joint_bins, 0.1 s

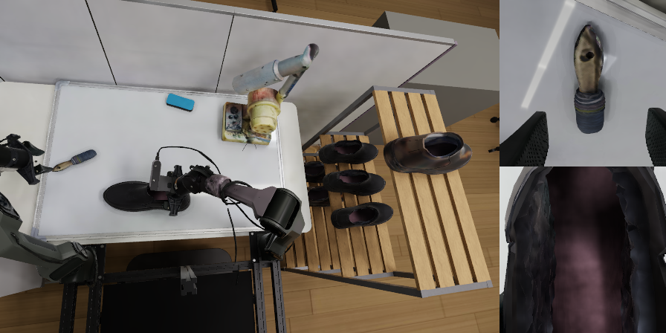R joints 56 104 -63 19 35 -42, 190 46 109, 0 39 -92, 99 -11 -4, 75. L joints 36 105 -64 -26 57 -67, 312 426 101, 19 -33 -92, 89 45 2, 55. Camera 2 7 1057, 27 -25 -93, -9 -97 24

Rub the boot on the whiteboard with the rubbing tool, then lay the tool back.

128 128 128 129 129 127 88 128 128 128 128 128 128 139
